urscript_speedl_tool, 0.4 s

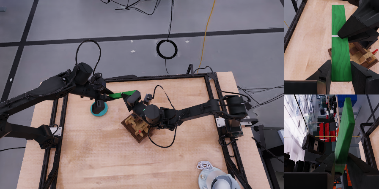R -92 747 360, -74 7 67, 5 100 -5, 12. L -146 744 360, 74 67 9, 18 -6 -98, 23. Camera 996, -1 90 44, 100 1 0

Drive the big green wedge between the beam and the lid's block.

speedl(in_tool([0.000, 0.001, 0.000, 0.00, 0.00, 0.00]), a=5) # right
rq_move(174) # right
speedl(in_tool([0.002, -0.002, -0.001, 0.02, 0.00, 0.02]), a=5) # left
rq_move(223) # left
